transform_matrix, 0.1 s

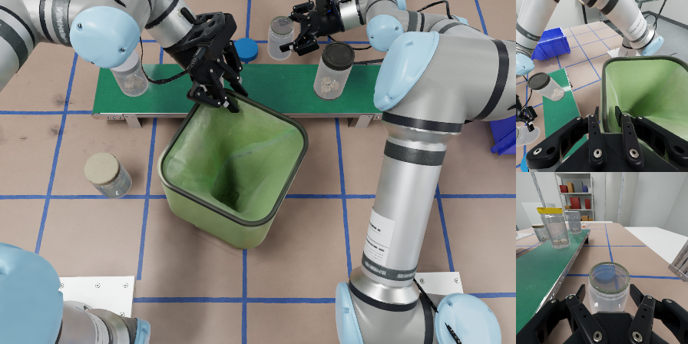R 755 -101 63, 1 89 -46, 100 -1 0, 86. L 416 10 274, -28 -55 -79, -89 45 0, 36. Camera 0 -5 926, 38 -3 -93, -2 -100 3
right matrix: 0.001 1.000 0.007 0.755 0.456 -0.007 0.890 -0.101 0.890 0.002 -0.456 0.063; gripper: 0.086
left matrix: -0.356 -0.892 -0.278 0.416 -0.703 0.452 -0.550 0.010 0.616 -0.001 -0.788 0.274; gripper: 0.036

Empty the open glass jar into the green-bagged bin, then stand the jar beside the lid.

right matrix: -0.001 1.000 0.007 0.754 0.457 -0.006 0.890 -0.109 0.890 0.004 -0.456 0.075; gripper: 0.087
left matrix: -0.356 -0.892 -0.277 0.417 -0.702 0.451 -0.551 0.012 0.617 -0.002 -0.787 0.286; gripper: 0.077
